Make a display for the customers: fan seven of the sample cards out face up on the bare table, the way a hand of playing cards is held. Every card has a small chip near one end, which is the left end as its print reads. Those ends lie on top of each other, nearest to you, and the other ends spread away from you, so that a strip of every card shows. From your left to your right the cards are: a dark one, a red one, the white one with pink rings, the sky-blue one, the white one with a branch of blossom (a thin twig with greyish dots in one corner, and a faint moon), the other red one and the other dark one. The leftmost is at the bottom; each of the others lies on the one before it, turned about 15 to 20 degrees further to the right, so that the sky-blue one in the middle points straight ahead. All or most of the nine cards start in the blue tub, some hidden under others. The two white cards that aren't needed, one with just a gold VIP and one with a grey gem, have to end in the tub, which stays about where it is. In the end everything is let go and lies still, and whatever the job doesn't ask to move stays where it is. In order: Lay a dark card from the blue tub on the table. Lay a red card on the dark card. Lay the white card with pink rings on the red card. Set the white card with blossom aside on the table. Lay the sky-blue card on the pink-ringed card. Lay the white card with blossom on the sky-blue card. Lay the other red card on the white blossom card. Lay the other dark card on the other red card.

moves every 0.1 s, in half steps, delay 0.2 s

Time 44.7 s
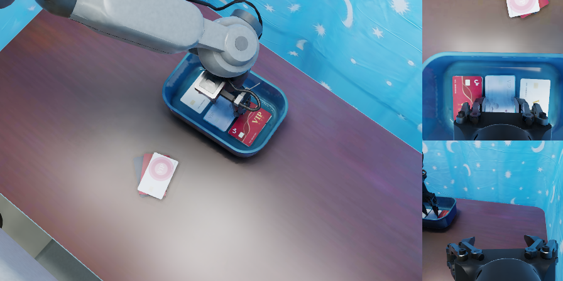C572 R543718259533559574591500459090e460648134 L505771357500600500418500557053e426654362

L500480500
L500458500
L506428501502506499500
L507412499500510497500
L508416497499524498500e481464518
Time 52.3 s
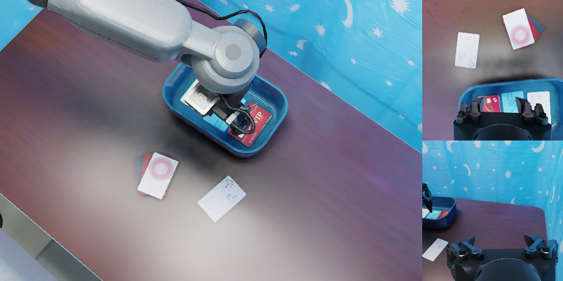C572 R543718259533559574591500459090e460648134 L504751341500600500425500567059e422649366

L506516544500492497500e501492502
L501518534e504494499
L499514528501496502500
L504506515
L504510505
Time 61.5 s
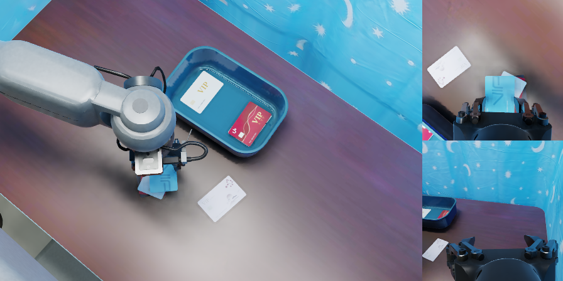C572 R543718259533559574591500459090e460648134 L474764322503600497400502493053e390685354

hold
Le512476519
Le523454536
L499498506e526444540
L498500504e531440540
L498500504e533432540
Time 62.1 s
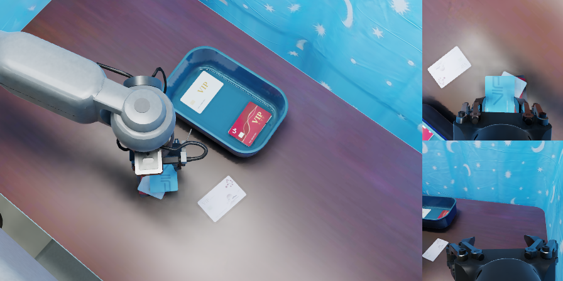C572 R543718259533559574591500459090e460648134 L474764322503600497400503493053e392679358

L496500505e539426541
L496502508e542420538
L495502506e547418534
L493500511e549414530
L494502512e551414526
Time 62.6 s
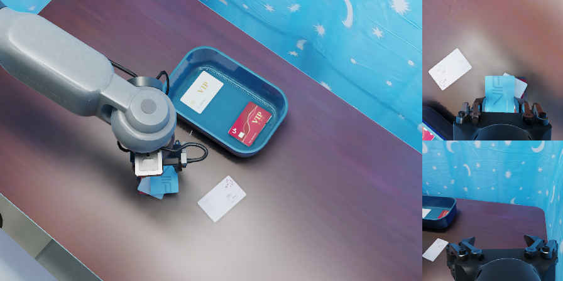C572 R543718259533559574591500459090e460648134 L475764321503600497400503494053e399667365

L494502512e553414522
L494502512e555412516
L494500515e555412513
L494500515e558414506
L495500514e560414502
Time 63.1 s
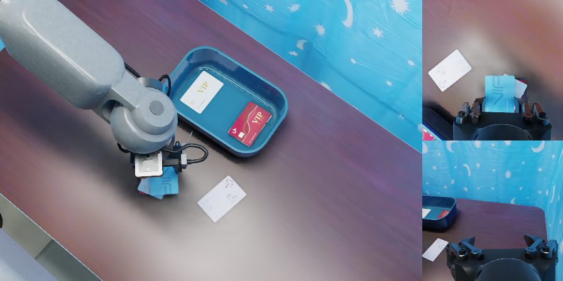C572 R543718259533559574591500459090e460648134 L475764320503600496400503494053e408652369

L494500512e562414495
L495500514e563416489
L495500514e563418484
L497500512e565420480
L497500512e566422474
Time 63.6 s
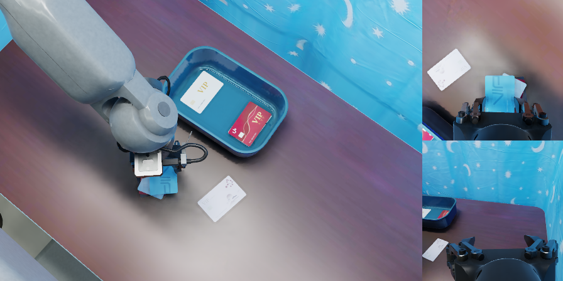C572 R543718259533559574591500459090e460648134 L474764321503600497400503494053e419637369

L498500514e565424470
L500498513e564428465
L500498513e555440467
L501500512
L501500507
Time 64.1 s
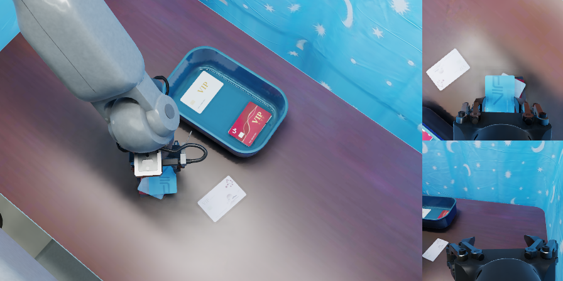C572 R543718259533559574591500459090e460648134 L474764321502600497400502494053e430624365

hold
hold
hold
hold
hold
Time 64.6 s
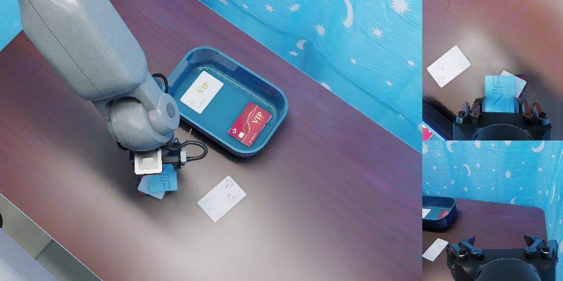C572 R543718259533559574591500459090e460648134 L474764322503600498400502493053e434620362

hold
hold
hold
L500500500500454503500
L500500500498406504500
L501502494494392502500
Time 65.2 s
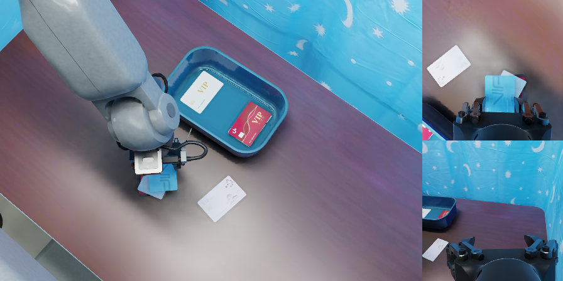C572 R543718259533559574591500459090e460648134 L474764322502600498401502486053e434620362

L501502494496392501500
L501500507500384503500
L499500511499372506500
L495500509498364507500
L491502502495360506500
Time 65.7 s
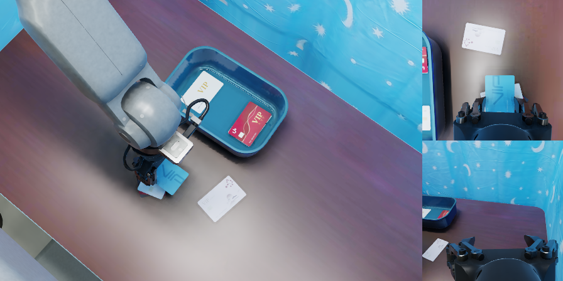C572 R543718259533559574591500459090e460648134 L475764321503600497446499416053e429624365

L490502500495362506500e475514510
L490502500495366506500e475516510
L488506504503404508500
L485514491505452509500
L492518481501468504500e481558502
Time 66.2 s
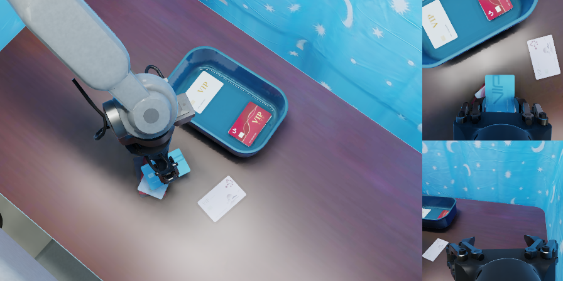C572 R543718259533559574591500459090e460648134 L475764323503600498550497414053e420632369

L496518485498468501500e464568505
L494514489497478500500
L499510493497486500500
L500512497498488501500e474542500
L499512498500490500500e469552499
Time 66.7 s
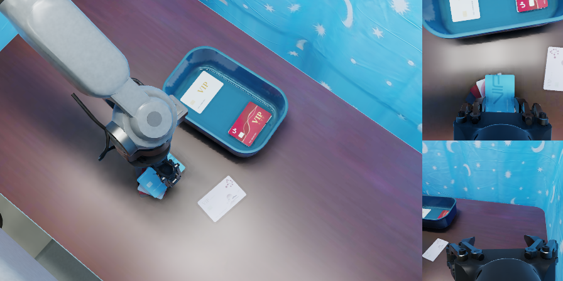C572 R543718259533559574591500459090e460648134 L473767320501600500572499431053e415642369

L498514494499494498500
L499512496
L500508497
L502506499e479534496
L500508497e474540495
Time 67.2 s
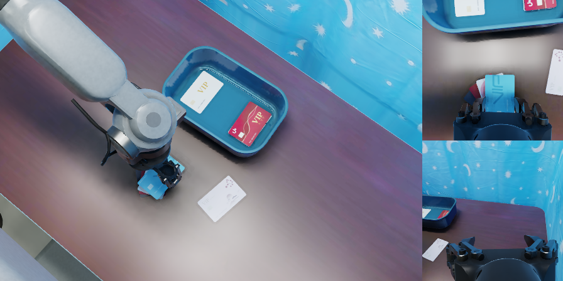C572 R543718259533559574591500459090e460648134 L473770320500600500576500435053e412649369

L496508495498498501514
L499502498498500501506
hold
hold
hold
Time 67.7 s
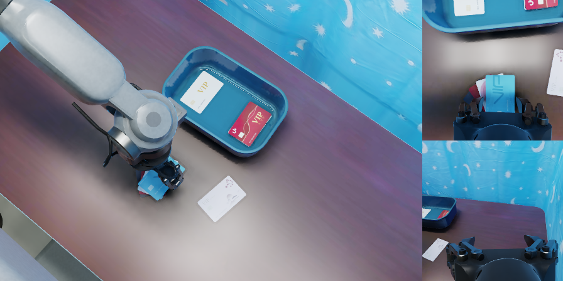C572 R543718259533559574591500459090e460648134 L473771320500600500576500435061e409653369

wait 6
L503482498500500500506
L506462498500500500506
L534456491502504499500
L558462483502508499500e530512490
L558472480500508497500e532522485
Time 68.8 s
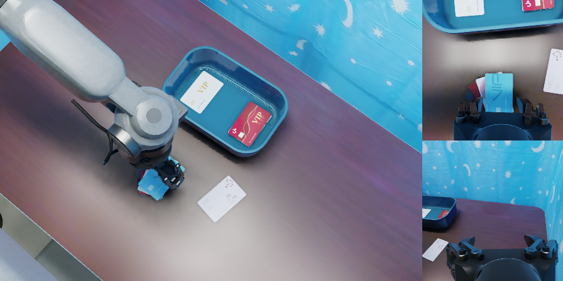C572 R543718259533559574591500459090e460648134 L474767320500600499576500435064e410652369

L558486480499506498500
L561494478501506502500
L564496478502506499500
L553498484500506500500e534528476
L541500488500506500500e526530478
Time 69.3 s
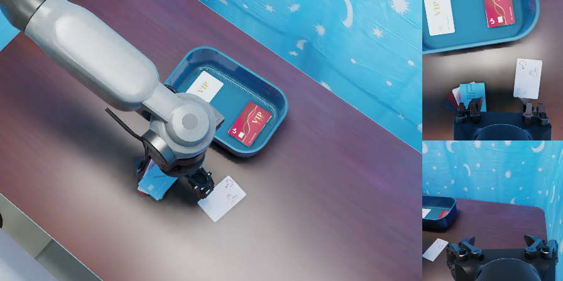C572 R543718259533559574591500459090e460648134 L489762314500600499571499430065e420655365

L537500486
L530498490503504500500
L516498495
L515500496500504500500e505518491
L514500499e503520490
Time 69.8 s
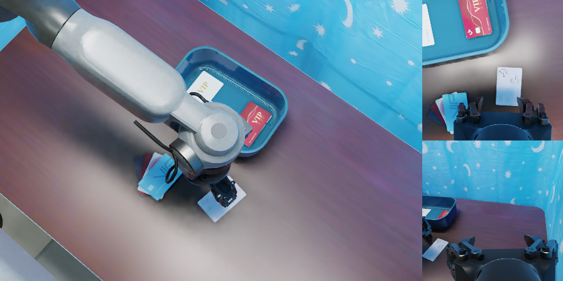C572 R543718259533559574591500459090e460648134 L498762311500600499569499427065e427659360

L515500493
L514498495500504500500
L512498496
L513498497502504499500
L514498495
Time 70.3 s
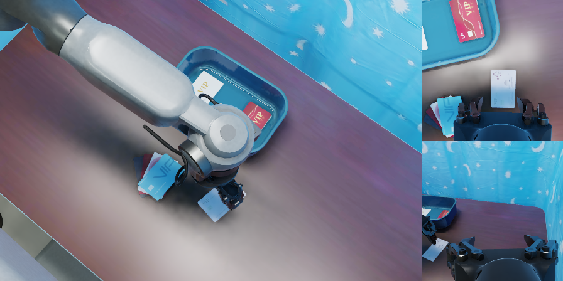C572 R543718259533559574591500459090e460648134 L501762310500600499567499425065e428661358

L510498497e505512491
L507498499e501512494
hold
hold
hold
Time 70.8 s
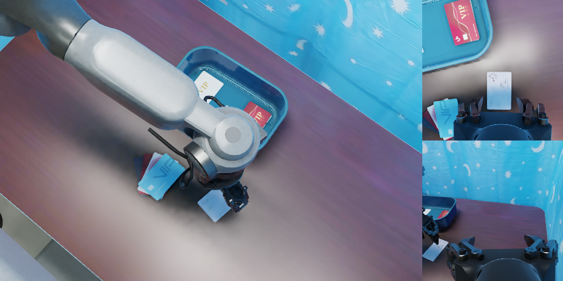C572 R543718259533559574591500459090e460648134 L503761309501600499566499424065e430663357

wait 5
L500524500
L501546502501502502500
L497552500
L498544501
L498532501
L497526500
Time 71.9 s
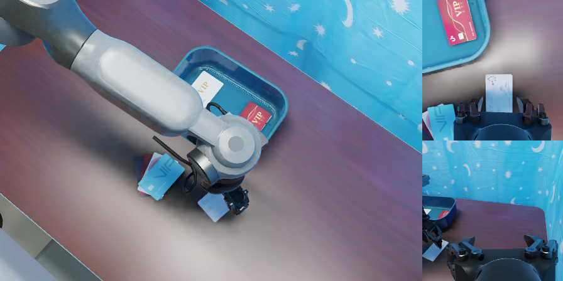C572 R543718259533559574591500459090e460648134 L504769309500600500565500424065e431666355

L499516498
L499510498
L500506500e495512496
L500504500e494514495
L499502498498498501495
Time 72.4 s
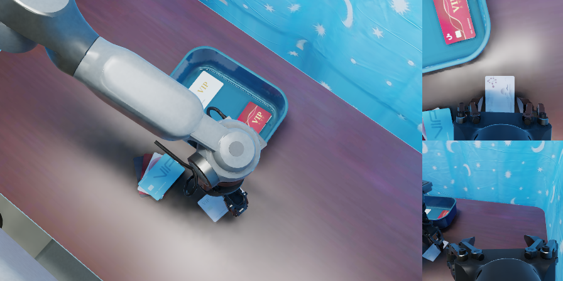C572 R543718259533559574591500459090e460648134 L504773310500600500565500424065e431668353

L498502504500498500495
L497502502500500500494
L498500501500500500494
L499500498500500500494
L499500498500500500494
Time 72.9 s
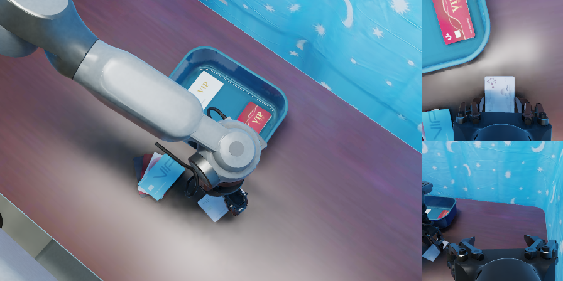C572 R543718259533559574591500459090e460648134 L504774310500600500565500424059e430670353

L498500501500500500494
L498500501500500500494
L498500501500500500494
L500500500500500500495
L500500500500500500495
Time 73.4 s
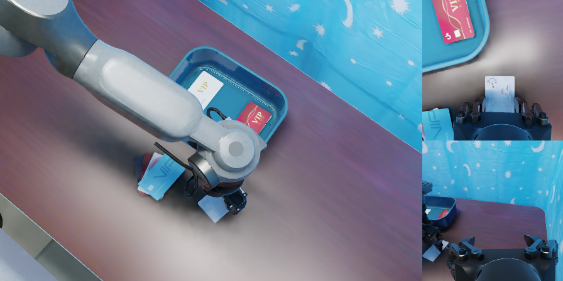C572 R543718259533559574591500459090e460648134 L504774309500600500565500424053e430669353

L500480500500500500507
L500462500
L506442501500512500500
L507434499499522498500
L508458501500514497500
L504484502
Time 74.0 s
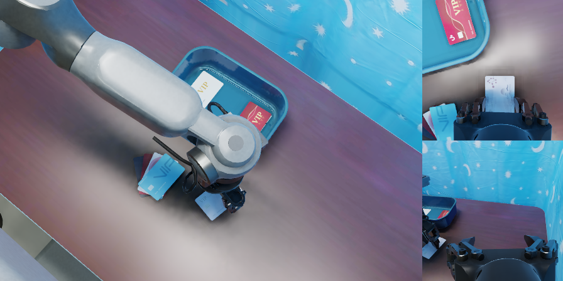C572 R543718259533559574591500459090e460648134 L503766309499600500561500420053e430666355

hold
hold
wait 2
L485498507500502500500
L467498513
L446498519500504500500
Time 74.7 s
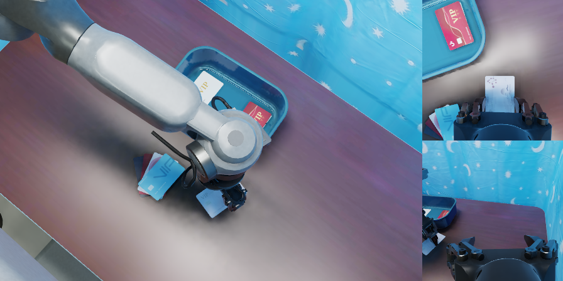C572 R543718259533559574591500459090e460648134 L503763309500600500557500418053e429663357

L435498517e456472534
L447498513e466468529
L448498515
L440500514500504500500
L447502513
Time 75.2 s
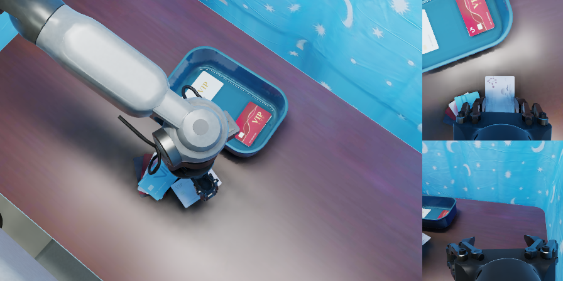C572 R543718259533559574591500459090e460648134 L490763314500600500556500417053e420659363

L459504506e472478516
L463508508499504498500e478476514
L464510513
L479506506
L490510500
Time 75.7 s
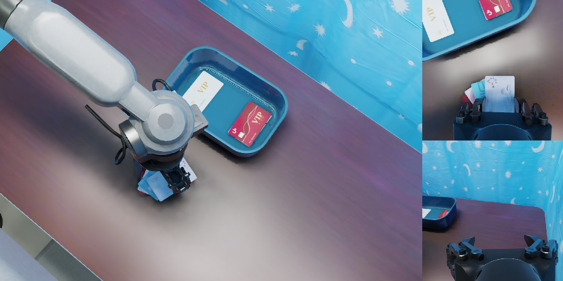C572 R543718259533559574591500459090e460648134 L478764318500600500554500416053e411656367

L493516501
L490520500
L493518501
L496514501e507494499
L497514500e510492500
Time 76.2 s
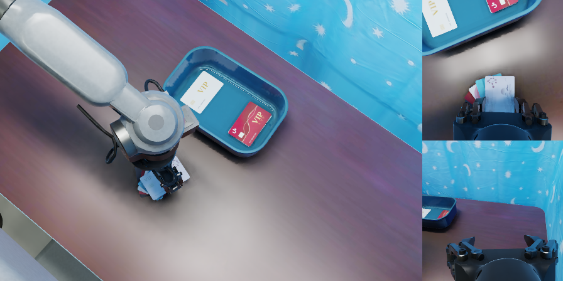C572 R543718259533559574591500459090e460648134 L475767319500600500553500416053e409656368

L501512502
L503512500
L503510500
L500506497500502500514
L500504497500502500506
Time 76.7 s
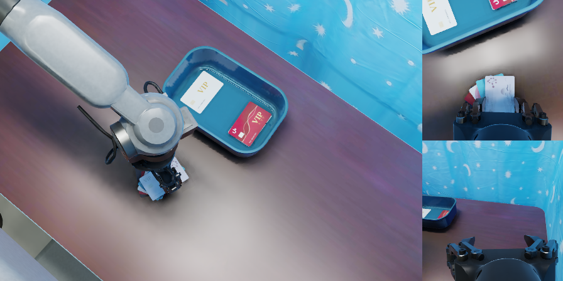C572 R543718259533559574591500459090e460648134 L474770319500600500554500416053e410656368

L500502497
L502502496
L502502496
hold
hold
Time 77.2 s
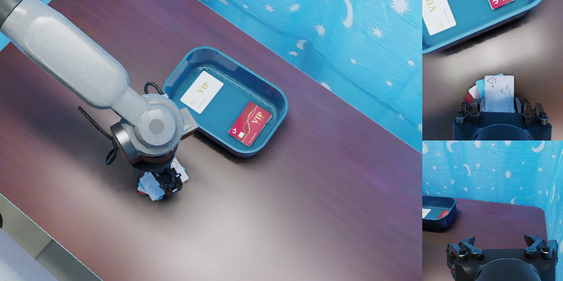C572 R543718259533559574591500459090e460648134 L475770319500600500553500415059e410656368

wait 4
L501480502
L501460502
L522434516500492500500
L539422528500486500500
L566426545502484496500
L576440552502484496500
